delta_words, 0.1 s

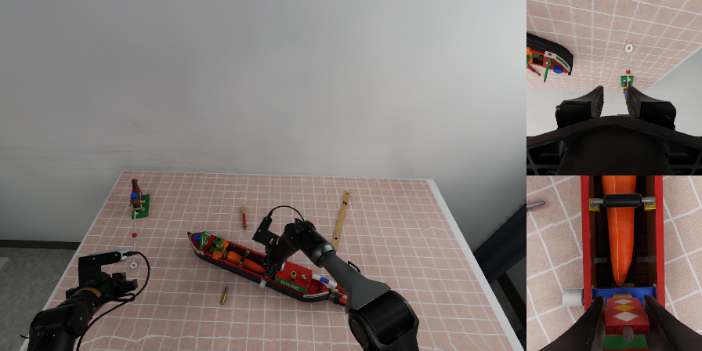R 15 789 413, -31 94 14, 40 0 92, 25. L -370 673 308, -10 73 68, -99 0 -15, 29. Camera 890, 0 71 70, 100 0 0

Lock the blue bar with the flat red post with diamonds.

R right 1 down 10 away 1 tipaway 0 close 25 L open 1
